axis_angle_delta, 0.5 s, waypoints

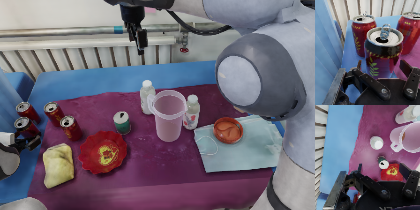R 590 6 351, 0 1 -100, -94 -35 0, 87. L 465 491 40, 89 -14 -42, -16 -99 -1, 88. Camera -70 -38 818, 64 -2 -77, -6 -100 -2

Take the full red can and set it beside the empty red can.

right position: 0.0 0.0 0.0; rotation: -0.46 -0.04 -0.89 0.1; gripper: 8.8
left position: -3.7 0.6 3.9; rotation: -0.96 0.28 0.07 0.5; gripper: 8.8
